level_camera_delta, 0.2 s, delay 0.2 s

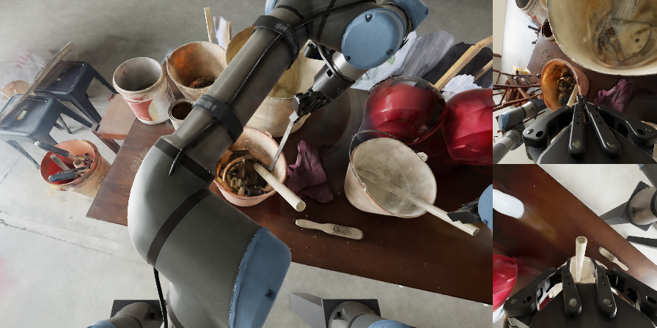R 515 539 131, 0 100 0, -90 0 -43, 42. L 134 504 381, -46 89 -9, 79 45 42, 4. Camera 790, 0 90 43, 100 0 0

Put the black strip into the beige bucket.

R500500500500500500501 L502494505500500500497
